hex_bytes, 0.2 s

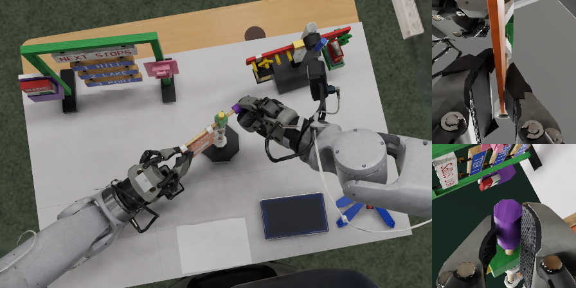R 51 940 232, -70 48 52, 29 86 -41, 15. L -56 981 156, 78 -27 56, -59 -2 81, 3. Camera 1186, 0 99 17, 100 0 0

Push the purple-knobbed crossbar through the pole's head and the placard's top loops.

7BE80680E800800800FFF8028067F7800800800FFF
